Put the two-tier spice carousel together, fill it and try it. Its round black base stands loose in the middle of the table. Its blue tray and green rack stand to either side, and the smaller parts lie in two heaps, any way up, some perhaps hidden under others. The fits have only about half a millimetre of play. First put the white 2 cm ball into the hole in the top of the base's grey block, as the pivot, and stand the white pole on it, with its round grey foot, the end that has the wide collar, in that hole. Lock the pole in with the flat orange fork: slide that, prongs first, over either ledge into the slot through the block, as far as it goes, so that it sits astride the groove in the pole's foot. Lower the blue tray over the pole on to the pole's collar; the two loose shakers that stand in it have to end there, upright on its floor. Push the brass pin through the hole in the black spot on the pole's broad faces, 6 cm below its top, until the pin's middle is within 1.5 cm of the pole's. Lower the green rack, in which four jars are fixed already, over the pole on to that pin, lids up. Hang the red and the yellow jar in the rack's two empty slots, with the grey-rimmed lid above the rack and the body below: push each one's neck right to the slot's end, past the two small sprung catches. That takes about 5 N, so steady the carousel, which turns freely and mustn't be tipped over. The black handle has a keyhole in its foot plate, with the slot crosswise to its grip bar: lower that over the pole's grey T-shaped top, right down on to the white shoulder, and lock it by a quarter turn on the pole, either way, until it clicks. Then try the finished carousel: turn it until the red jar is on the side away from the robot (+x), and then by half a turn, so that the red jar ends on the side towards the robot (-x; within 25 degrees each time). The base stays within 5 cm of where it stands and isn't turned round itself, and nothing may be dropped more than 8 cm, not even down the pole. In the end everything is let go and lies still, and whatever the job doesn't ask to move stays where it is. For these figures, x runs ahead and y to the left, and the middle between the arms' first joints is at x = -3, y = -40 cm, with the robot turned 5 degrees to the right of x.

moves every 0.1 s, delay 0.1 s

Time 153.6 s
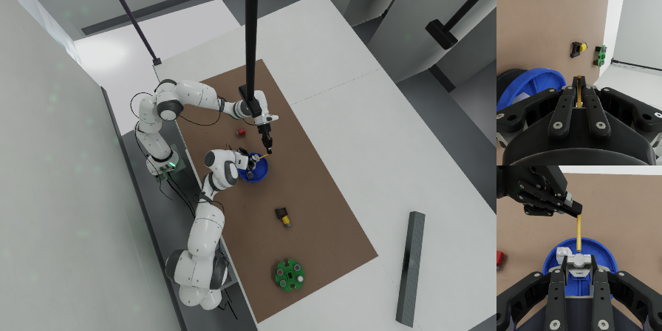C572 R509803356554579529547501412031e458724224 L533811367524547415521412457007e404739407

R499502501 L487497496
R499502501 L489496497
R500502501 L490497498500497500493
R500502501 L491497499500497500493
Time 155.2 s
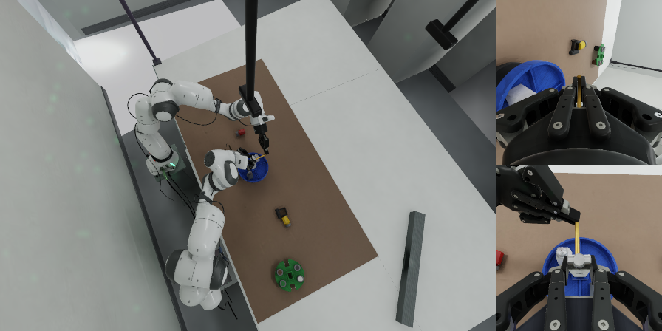C572 R509803356554579529547500412031e458724224 L529810366526547415522412458007e400735404

R500502501 L496502495
R500502501 L495502494
R500502501 L494502494
R500502501 L494502493
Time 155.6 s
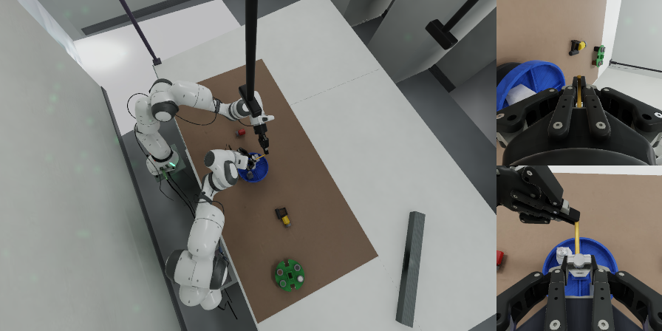C572 R509803356554579529547500412031e458724224 L529810366527547416522412458007e400735404

R500502501 L493502493
R500502501 L493502493
R501502501 L494502493
R501502501 L494502492
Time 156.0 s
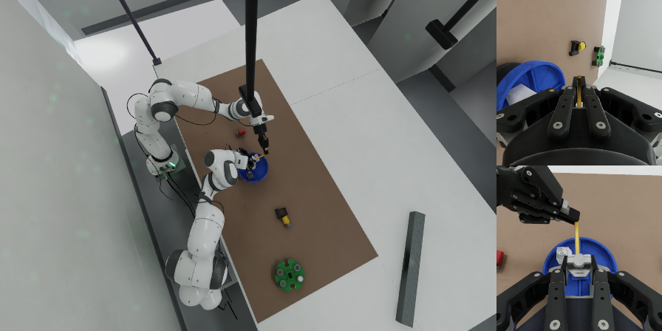C572 R509803356554579529547500412031e458724224 L528810367527547416522412458007e399735404

R501502501 L494502492
R501502501 L494502492
R501502501 L494502492
R501502501 L494502493
R501502501 L494502493
R501502501 L498502495
R502502501 L500502496
R502502501 L503501498500502499493
R502502501 L504501499
R502502501 L506501500
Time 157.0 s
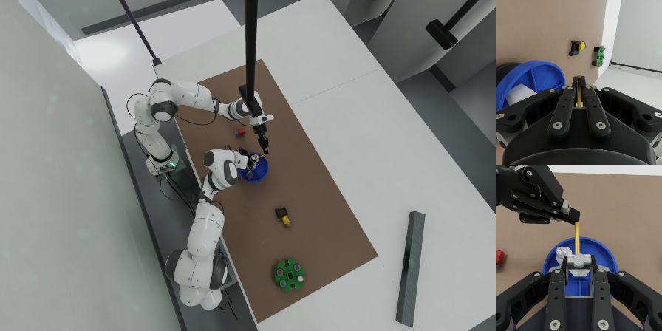C572 R509803356554579529547500412031e458724224 L528810366527547416522412458007e399734404

R502502501 L508502501
R502502501 L509502502
R502502501 L511502503
R502502501 L511502503
R502502501 L511502503
R502502501 L510502503
R502502501 L510502502
R501502501 L510502502
R501502500 L509501503
